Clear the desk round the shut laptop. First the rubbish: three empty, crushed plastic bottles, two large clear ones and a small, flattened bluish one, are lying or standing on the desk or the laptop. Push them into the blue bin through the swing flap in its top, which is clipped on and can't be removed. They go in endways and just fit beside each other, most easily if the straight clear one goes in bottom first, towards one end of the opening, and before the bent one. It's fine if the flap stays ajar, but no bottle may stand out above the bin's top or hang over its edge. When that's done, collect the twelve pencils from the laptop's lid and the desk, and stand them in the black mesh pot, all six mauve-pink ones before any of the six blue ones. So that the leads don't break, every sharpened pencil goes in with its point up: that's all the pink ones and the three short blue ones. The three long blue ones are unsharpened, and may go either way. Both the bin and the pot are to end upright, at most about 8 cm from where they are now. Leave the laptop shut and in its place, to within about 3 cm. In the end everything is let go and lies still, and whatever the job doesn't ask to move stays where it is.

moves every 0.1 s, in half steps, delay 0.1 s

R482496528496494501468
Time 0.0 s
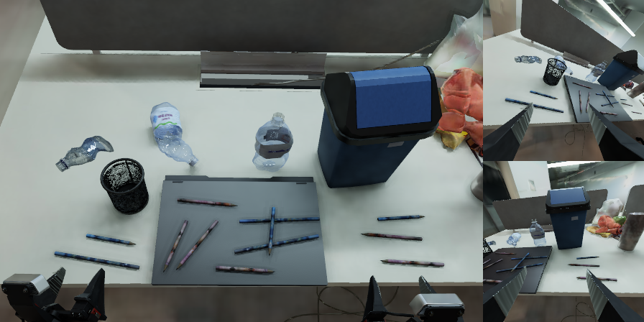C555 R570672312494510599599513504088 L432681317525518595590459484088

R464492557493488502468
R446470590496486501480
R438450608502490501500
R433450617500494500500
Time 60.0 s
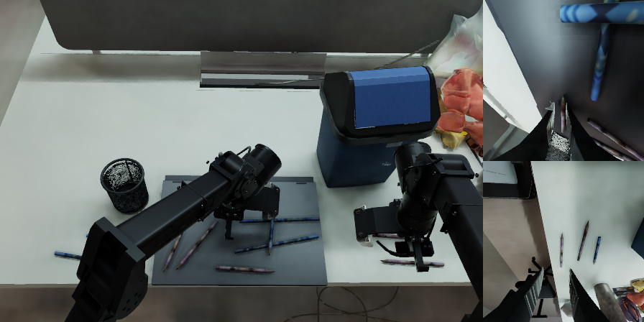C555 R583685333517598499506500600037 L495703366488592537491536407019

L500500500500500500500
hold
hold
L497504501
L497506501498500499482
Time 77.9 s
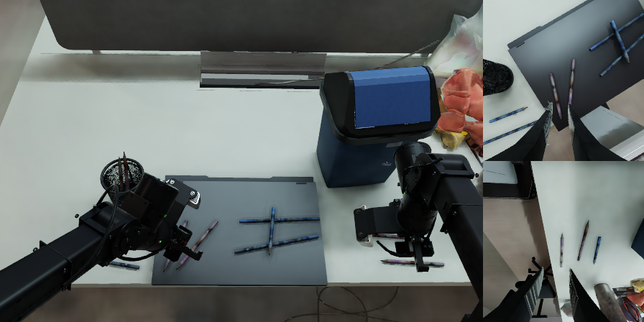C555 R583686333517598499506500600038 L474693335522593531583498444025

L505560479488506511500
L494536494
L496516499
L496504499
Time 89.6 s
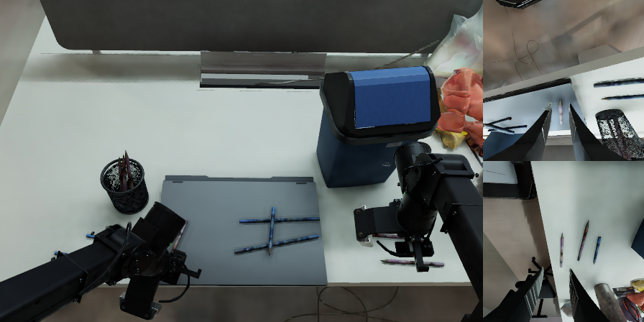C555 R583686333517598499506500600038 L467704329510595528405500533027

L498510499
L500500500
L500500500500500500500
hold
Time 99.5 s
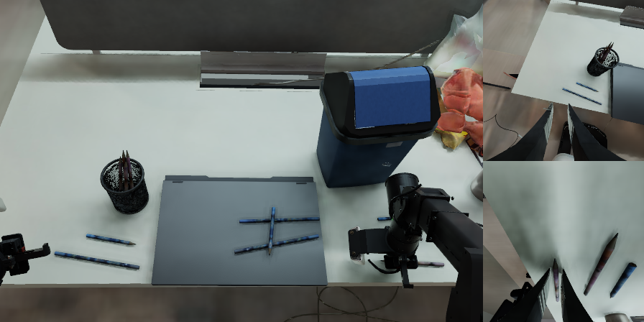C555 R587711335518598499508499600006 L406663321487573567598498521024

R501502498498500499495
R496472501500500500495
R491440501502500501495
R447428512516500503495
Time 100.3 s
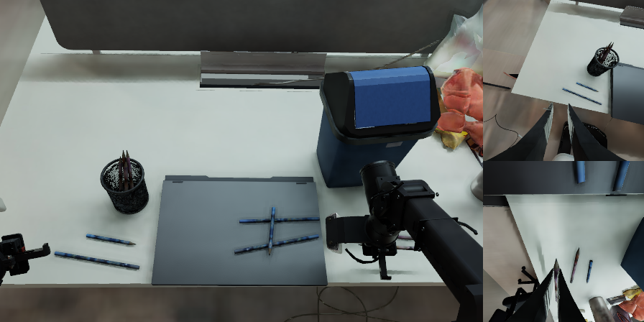C555 R567696339512598517506482598006 L406663321487573567598498521024

R378446535535510522495
R376444536533510528495
R376440536531512532495
R376438536530512536495
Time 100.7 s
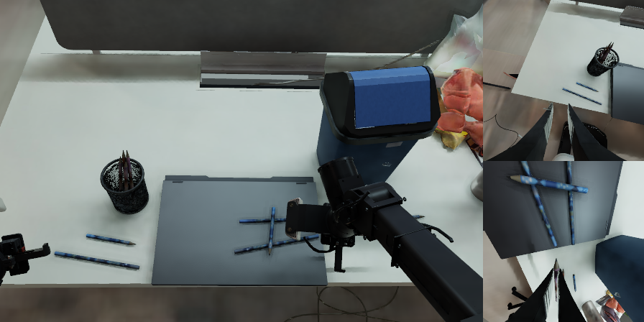C555 R544688344500594535514465593006 L406663321487573567598498521024

R375438538530512537495
R373436537526512541495
R373438537524514542495
R371440537519514544495
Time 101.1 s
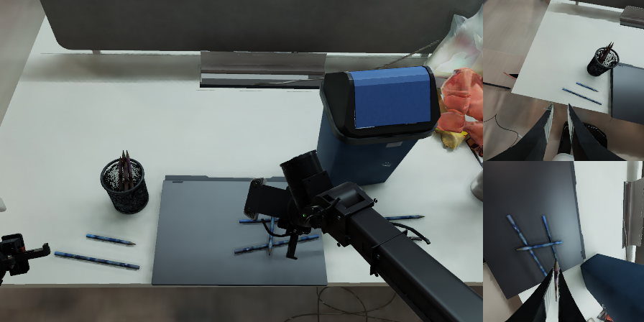C555 R524679349485586548526456586006 L406663321487573567598498521024

R372440535516512546495
R372438535516512547495
R372436535513512549495
R370436534510512552495
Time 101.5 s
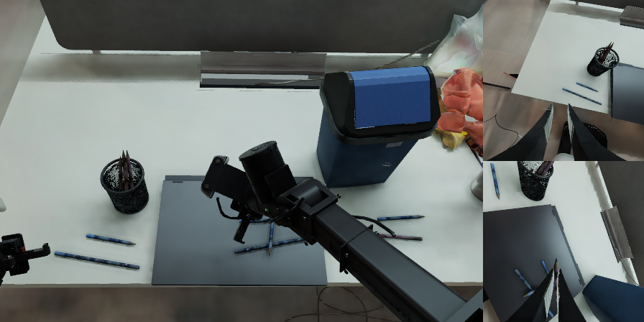C555 R500671355467575557542458580006 L406663321487573567598498521024

R370436534509512554495
R370440534507510555495
R368442534504510556495
R369446532502508558495
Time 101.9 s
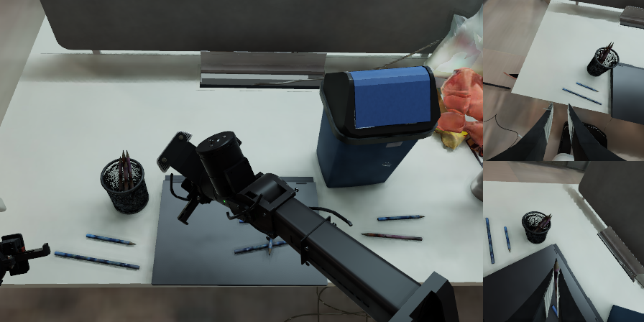C555 R476663361451561562558470576006 L406663321487573567598498521024

R367448531499508559495
R370450530497506558495
R375452527497504558495
R400456521497502547495
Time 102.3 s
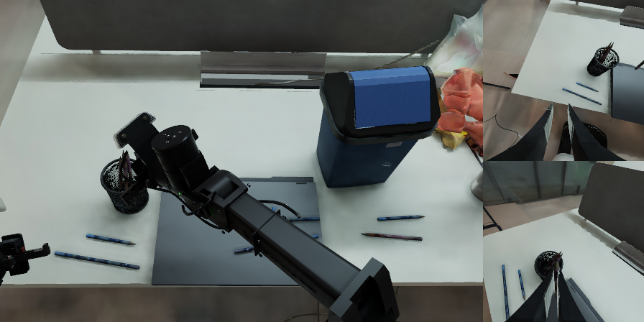C555 R449657367435541564568494573006 L406663321487573567598498521024

R425462517497502539495
R461468510501502523495
R486476504502502513495
R496478501502502507495
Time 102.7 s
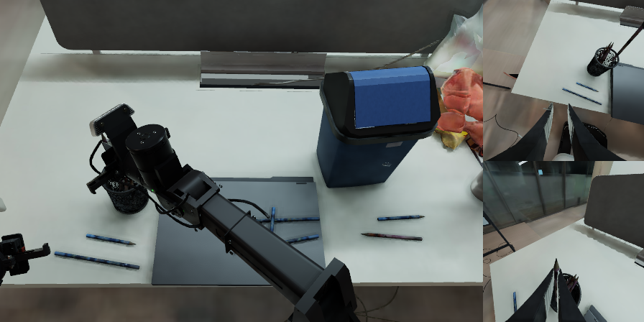C555 R439656369430533563568506573006 L406663321487573567598498521024

R497476501504502508495
R497478501504502508495
R497480501503502505495
R498482499
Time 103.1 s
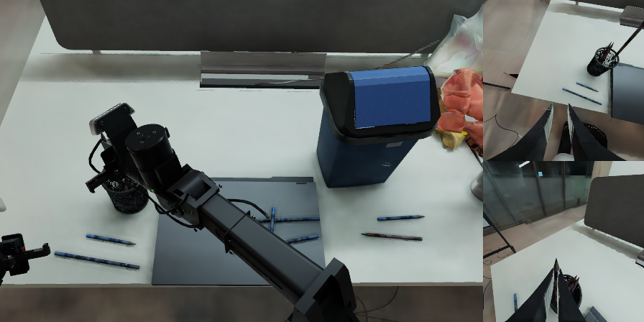C555 R439655370430532564569506572006 L406663321487573567598498521024

R500488500
hold
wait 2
R500528500
R500556500
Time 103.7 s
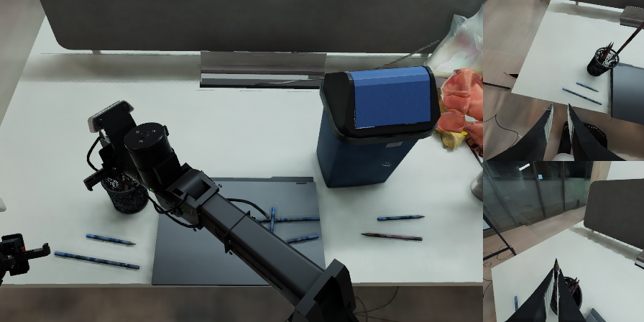C555 R439654369430531564569507572006 L406663321487573567598498521024

R499576502
R499570502
R499564504504500506495
R498568506504500506495
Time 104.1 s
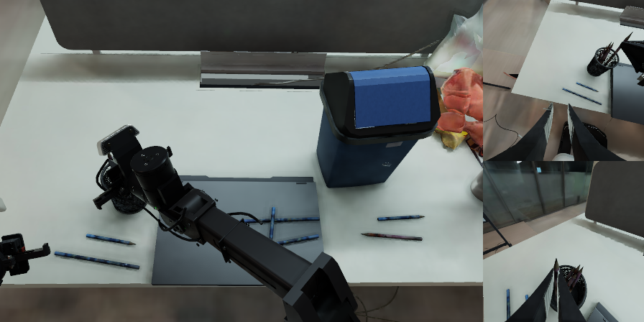C555 R439670369430533564569507572006 L406663321487573567598498521024

R498562506504500506495
R499562504
R499532502
R499508502
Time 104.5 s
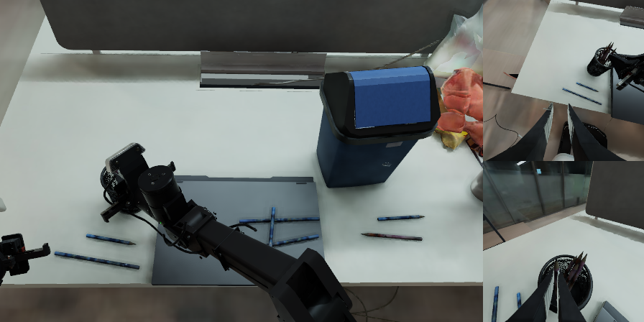C555 R439682369430531564569507572006 L406663321487573567598498521024

hold
hold
hold
hold
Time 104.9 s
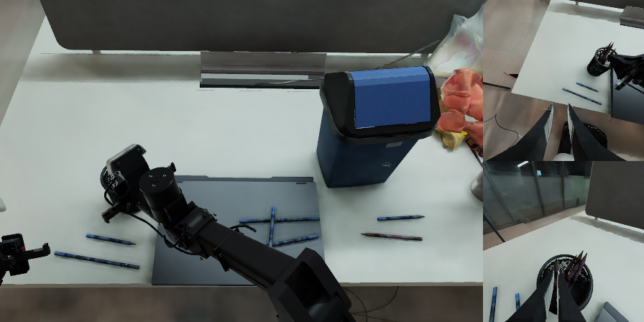C555 R439682369430530565569507572006 L406663321487573567598498521024

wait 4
R498502499500500500523
R500502500500500500523
R500500500500500500516
hold
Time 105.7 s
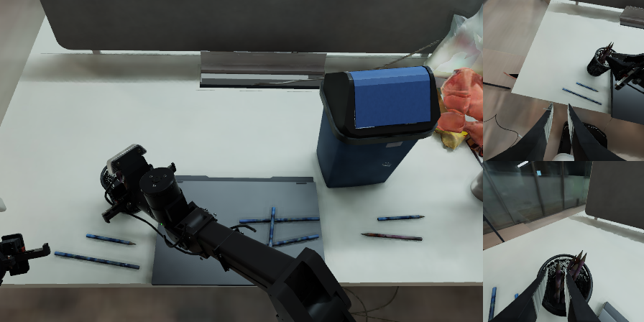C555 R439682369430530565569507572027 L406663321487573567598498521024

hold
hold
hold
R523482480501500498500
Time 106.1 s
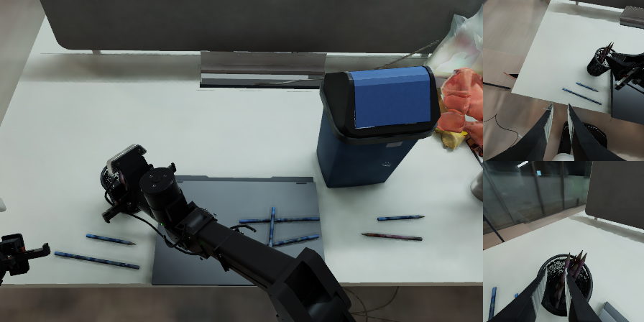C555 R439682369430530565569507572027 L406663321487573567598498521024

R547466461
R588466464505500479500
R617472478510500463500
R639502488508498446500
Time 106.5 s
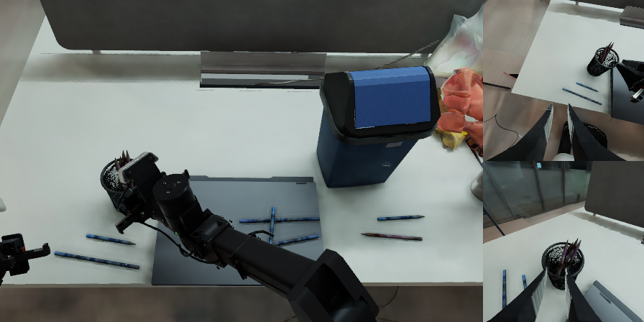C555 R453679362433537564569499573027 L406663321487573567598498521024

R647528490504496438500
R646534488500492437500
R642532485498490436500
R641532482495488439500
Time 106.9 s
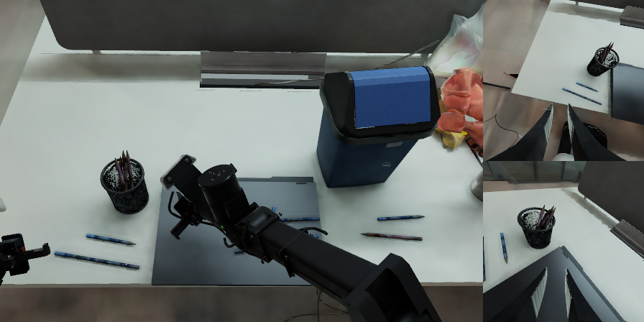C555 R478683361447557563563477574027 L406663321487573567598498521024

R644534481493488441500
R648534480488486443500
R646532480483486444500
R647532478480484447500
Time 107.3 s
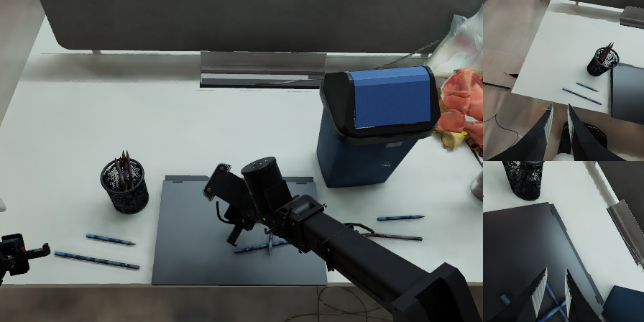C555 R504687359466575556547462580027 L406663321487573567598498521024

R646534475477484450500
R646532475473484455500
R646530473468484457500
R646526475466482463500
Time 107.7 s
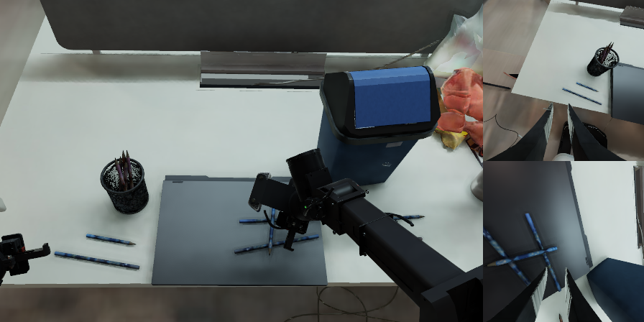C555 R535692356487591540528465589027 L406663321487573567598498521024

R644530473463482466500
R644534468459484471500
R642532468455484476500
R637534468455484485500
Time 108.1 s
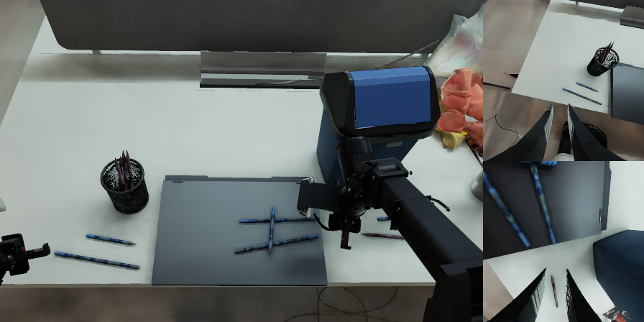C555 R559696354500598522518478596027 L406663321487573567598498521024

R632536466455484489500
R580548470468488495500
R531558477482492498500
R497540484491494501500
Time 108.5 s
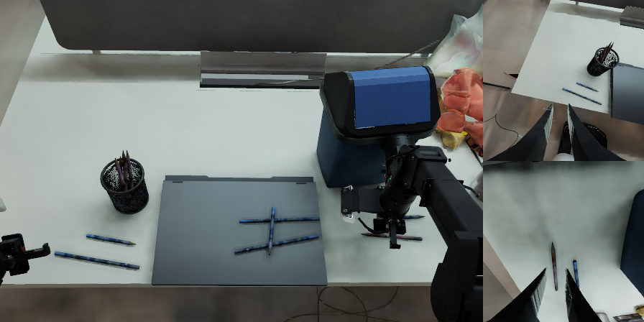C555 R580704351505600502513497599027 L406663321487573567598498521024

R495518490496496501500
R496502492
R498502489496498501500
R498500489494498500500
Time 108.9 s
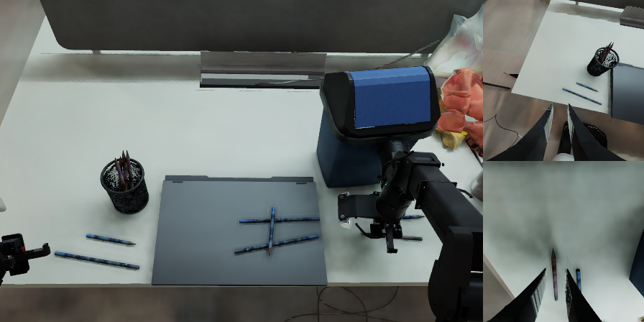C555 R580707351505600501511498599027 L406663321487573567598498521024

R498500489494498500500
R499500489
R500502494
hold
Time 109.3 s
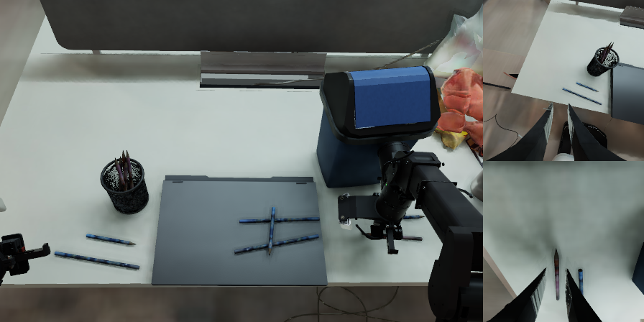C555 R580707350504600500511500599027 L406663321487573567598498521024

hold
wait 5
R500506500
R499512502
R497516501
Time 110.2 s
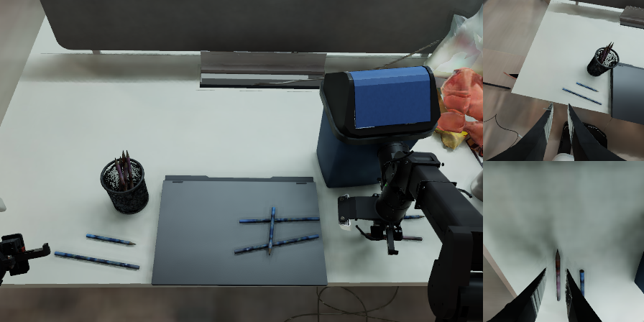C555 R579708350504600498510501599027 L406663321487573567598498521024

R497516503
R499516504
R499516504
R499516502
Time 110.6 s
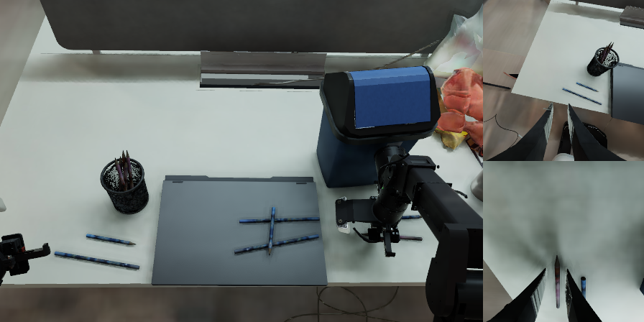C555 R579711350504600498510501600027 L406663321487573567598498521024

R499512504
R500500500
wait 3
R500502500500500500473
R500502500500500500473
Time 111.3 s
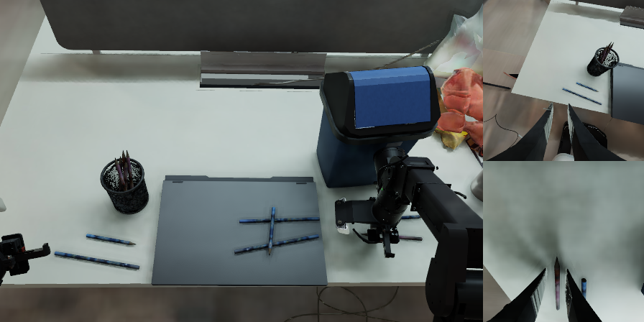C555 R579711350505600499510500600021 L406663321487573567598498521024

R499502496497500501486
R499500497497500501495
R495472484498500499495
R493444472500500500495
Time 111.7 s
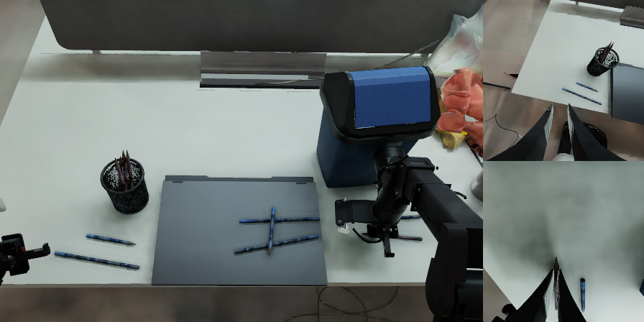C555 R579711349505600499510501600006 L406663321487573567598498521024

R452426486516502497495
R412422510531502496495
R382432525540504499495
R383436532544510502495
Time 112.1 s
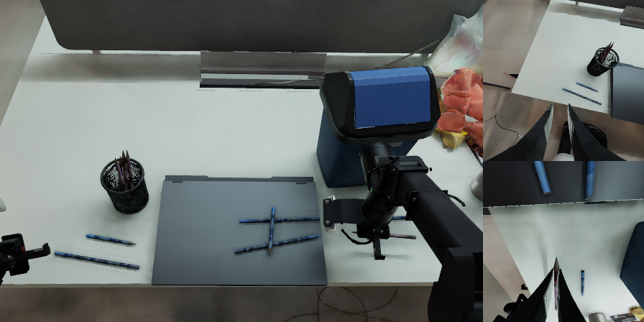C555 R567699346506600507508492599006 L406663321487573567598498521024

R389436534545514509495
R389434536546514513495
R384430537544516519495
R382430538543518523495
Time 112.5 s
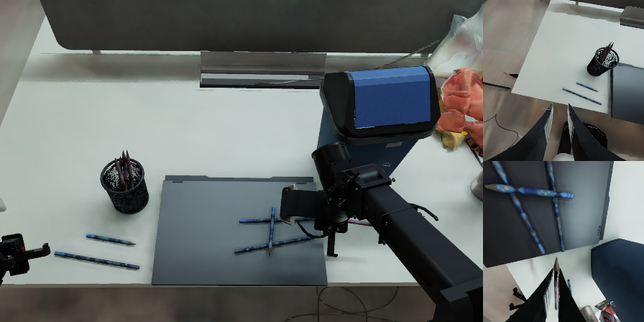C555 R542689351501594534515466593006 L406663321487573567598498521024

R382428538543518529495
R381424540543520534495
R379422539542520539495
R377422539540522543495
